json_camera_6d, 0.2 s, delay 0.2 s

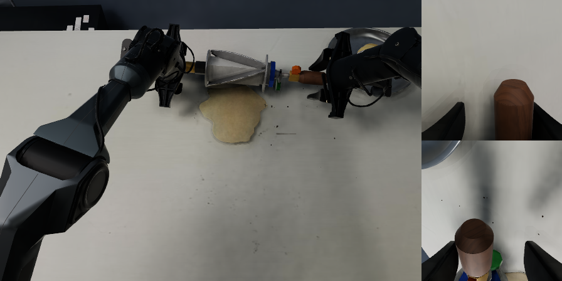R 219 -120 749, -37 5 93, -11 99 -10, 54. L -80 -150 790, 4 -3 100, 13 -99 -4, 53. Camera 640, 0 -49 -87
{"right": {"position": [0.219, -0.120, 0.749], "rotation": [0.921, 0.141, 0.363, -0.114, 0.989, -0.096], "gripper": 0.054}, "left": {"position": [-0.080, -0.150, 0.790], "rotation": [-0.990, -0.134, 0.038, 0.133, -0.991, -0.035], "gripper": 0.053}}

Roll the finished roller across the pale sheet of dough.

{"right": {"position": [0.218, -0.121, 0.748], "rotation": [0.920, 0.141, 0.364, -0.115, 0.989, -0.093], "gripper": 0.054}, "left": {"position": [-0.079, -0.154, 0.788], "rotation": [-0.990, -0.130, 0.045, 0.128, -0.990, -0.051], "gripper": 0.054}}
